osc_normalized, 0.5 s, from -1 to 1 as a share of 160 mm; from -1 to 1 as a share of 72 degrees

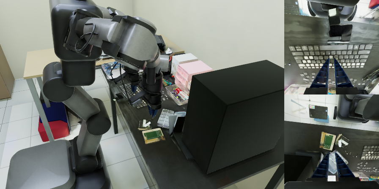R 242 -308 123, 1 0 -100, -14 99 0, 19. L 267 37 31, 0 0 -100, -13 99 0, 14. Camera -76 -990 774, 30 76 -58, 93 -36 0

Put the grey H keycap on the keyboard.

[0.000, 0.000, 0.000, 0.000, 0.000, 0.000, 0.61, 0.005, 0.004, -0.017, 0.002, 0.000, 0.000, 0.77]
